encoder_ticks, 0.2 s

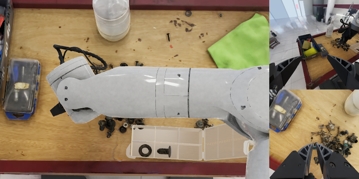R joints -3 -81 -12 -94 155 32 -68, 362 101 69, 17 11 -98, 53 -85 0, 9. L joints 130 -62 -167 -128 -15 49 -82, 259 414 233, 75 -30 -59, -39 -92 -2, 90. Camera 162 -24 918, 26 0 -96, 2 -100 0
2015,1131,1911,981,3808,2413,1272,9,3527,1338,146,586,1873,2604,1110,90

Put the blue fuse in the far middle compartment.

2065,1141,1856,948,3808,2428,1327,0,3527,1338,146,586,1873,2604,1110,90
